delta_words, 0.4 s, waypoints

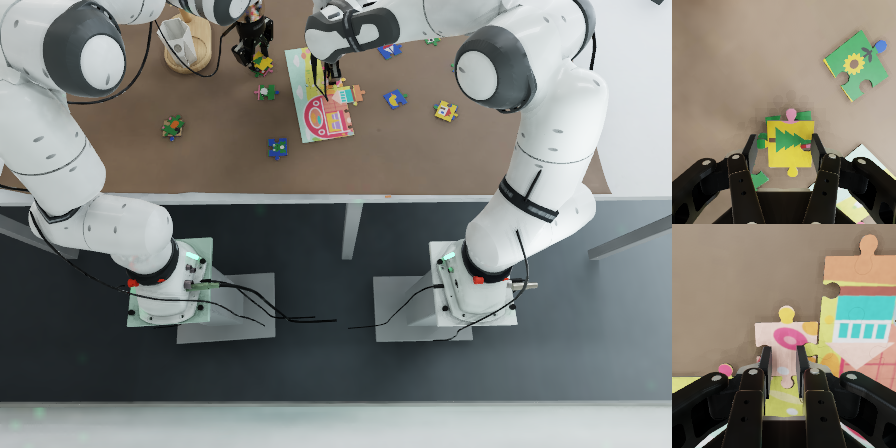R -2 899 757, 0 100 0, 19 0 -98, 22. L -208 879 797, -1 100 0, 58 0 81, 57. Camera 913, 1 94 33, 100 -1 0

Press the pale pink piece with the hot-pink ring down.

R right 5 down 9 near 7 tipaway 0 close 1 L near 5 tipright 1 close 9
